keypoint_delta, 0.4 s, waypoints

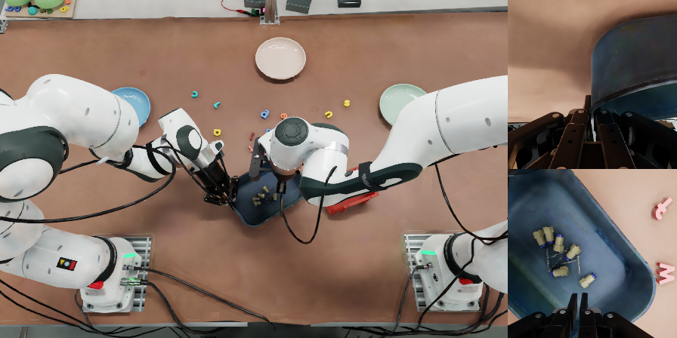R 72 940 288, 0 100 1, 16 -1 99, 8. L -85 975 212, 46 66 -59, 85 -14 50, 5. Camera 1034, -2 94 33, 100 2 0

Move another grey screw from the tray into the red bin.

R479553497504500493500500503 L500500500496501498505500503
